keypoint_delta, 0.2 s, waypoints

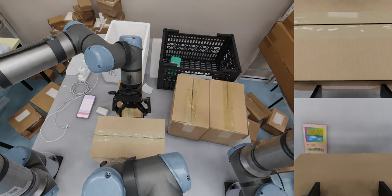R -69 620 97, 2 95 30, -100 1 5, 87. L -61 617 263, -3 83 -55, -100 1 6, 88. Camera 902, 0 86 52, 100 0 0

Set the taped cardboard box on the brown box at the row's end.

R514481507501500506492498500 L506483503503498494504499501
